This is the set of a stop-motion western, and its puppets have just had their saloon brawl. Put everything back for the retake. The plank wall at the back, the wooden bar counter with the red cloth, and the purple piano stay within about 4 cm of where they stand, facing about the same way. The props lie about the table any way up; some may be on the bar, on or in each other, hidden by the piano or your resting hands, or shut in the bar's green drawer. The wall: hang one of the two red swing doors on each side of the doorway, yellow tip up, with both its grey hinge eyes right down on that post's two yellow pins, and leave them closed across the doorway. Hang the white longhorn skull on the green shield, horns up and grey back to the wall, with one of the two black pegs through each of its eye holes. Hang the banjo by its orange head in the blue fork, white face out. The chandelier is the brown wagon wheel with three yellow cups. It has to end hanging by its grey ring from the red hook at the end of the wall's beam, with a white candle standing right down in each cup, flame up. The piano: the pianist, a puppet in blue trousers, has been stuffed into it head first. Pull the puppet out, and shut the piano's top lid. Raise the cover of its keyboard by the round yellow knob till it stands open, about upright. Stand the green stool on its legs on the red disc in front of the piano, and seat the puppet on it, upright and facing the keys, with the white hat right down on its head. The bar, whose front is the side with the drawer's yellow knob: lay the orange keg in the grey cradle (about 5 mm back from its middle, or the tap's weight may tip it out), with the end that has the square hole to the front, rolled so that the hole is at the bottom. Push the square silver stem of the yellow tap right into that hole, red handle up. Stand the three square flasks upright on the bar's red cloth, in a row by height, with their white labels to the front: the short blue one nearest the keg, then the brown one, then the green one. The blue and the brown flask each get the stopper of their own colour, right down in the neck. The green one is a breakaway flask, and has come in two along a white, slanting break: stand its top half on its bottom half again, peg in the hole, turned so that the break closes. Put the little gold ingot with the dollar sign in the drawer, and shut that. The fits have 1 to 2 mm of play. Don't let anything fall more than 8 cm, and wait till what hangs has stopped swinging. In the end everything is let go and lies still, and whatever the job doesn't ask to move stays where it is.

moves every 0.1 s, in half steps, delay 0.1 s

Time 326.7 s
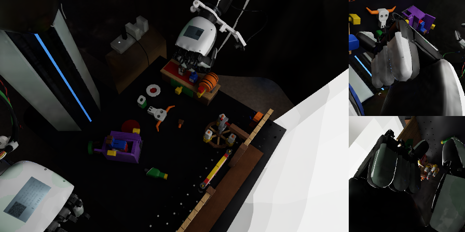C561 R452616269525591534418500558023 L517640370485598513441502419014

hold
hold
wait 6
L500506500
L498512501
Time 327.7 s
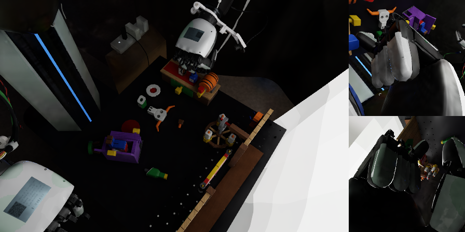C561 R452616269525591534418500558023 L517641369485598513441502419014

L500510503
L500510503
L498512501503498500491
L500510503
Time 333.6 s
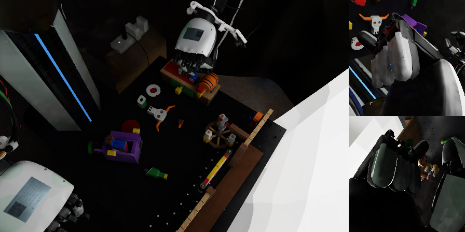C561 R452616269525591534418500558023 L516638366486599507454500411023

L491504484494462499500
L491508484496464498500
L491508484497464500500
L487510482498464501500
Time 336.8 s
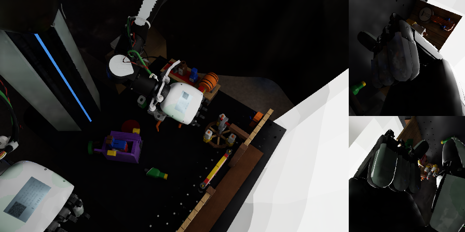C561 R452616269525591534418500558023 L506658337499600498592500460023

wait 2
L499514498500494500500
L498524497502488499500
L496522498503492500500
L494520495
L496516495
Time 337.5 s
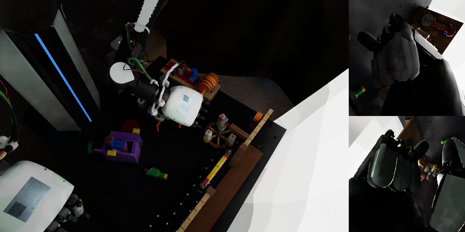C561 R452616269525591534418500558023 L506661337499600498594500466023

L498518497
L499516496
L499512496
L499512498
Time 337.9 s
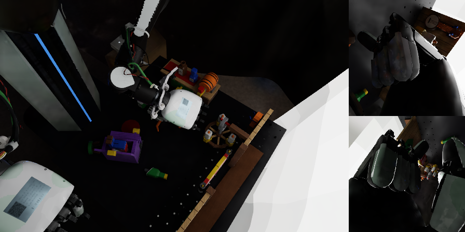C561 R452616269525591534418500558023 L506664337499600498594501466023

L499514498
L499510498
L499504498
hold
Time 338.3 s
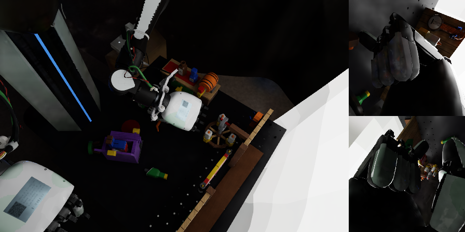C561 R452616269525591534418500558023 L506666337499600499594501466023

hold
hold
L500500500499502498475
L500500500499502498475
L498502501500500500485
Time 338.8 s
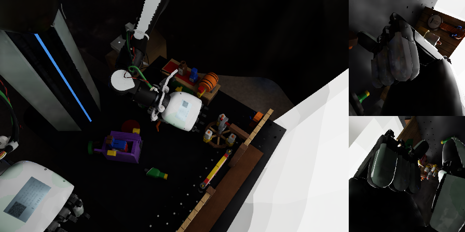C561 R452616269525591534418500558023 L506666336499600498594500465015

L498502501500500500491
L501500502500500500491
L498500501500500500491
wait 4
L500478503
L502454506
L504460502
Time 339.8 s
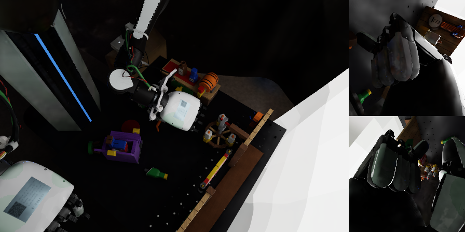C561 R452616269525591534418500558023 L504665337499600499593501465014

L512476499
L507494502
L504498502
hold
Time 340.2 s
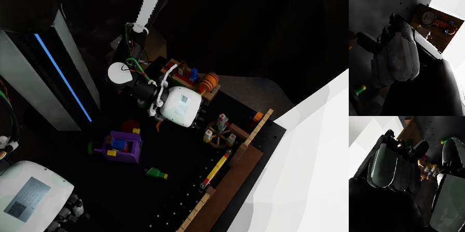C561 R452616269525591534418500558023 L505661336499600498594500465014

L503498500
L503498500
hold
L503498500
L503498500
hold
L502478513507508490491
L504458525513518480491
L500458530513524478491
L498466534513526478491
L501472537515524476491
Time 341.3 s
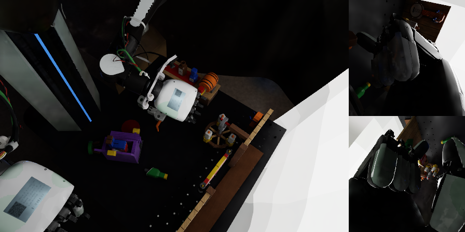C561 R452616269525591534418500558023 L506653341516599506586489450014

L499478541515524476491
L499482538515526476491
L498482537516526478491
L499484538516526478491
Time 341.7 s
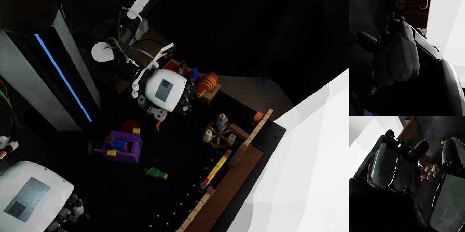C561 R452616269525591534418500558024 L506648346532594511575482436014

L499484538515526476491
L501486542516524475491
L501486542518524477491
L501486542518526477491
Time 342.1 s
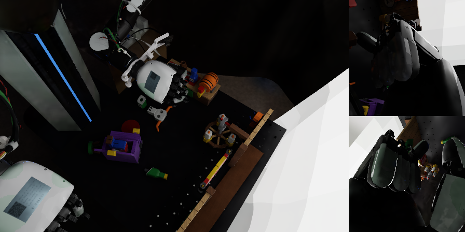C561 R452616269525591534418500558024 L506644352551585513559477422014

L503484543518526477491
L504486545518524477491
L505486544516524475491
L505486544516524475491
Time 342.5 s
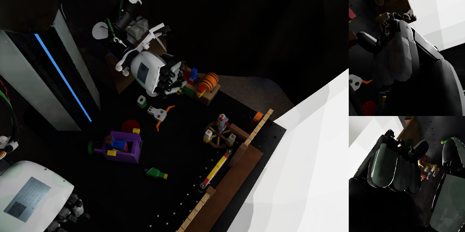C561 R452616269525591534418500558024 L506641358567574510539477411014

L507488545519522476491
L509488546518522474491
L508486544518524474491
L508490544521524474491
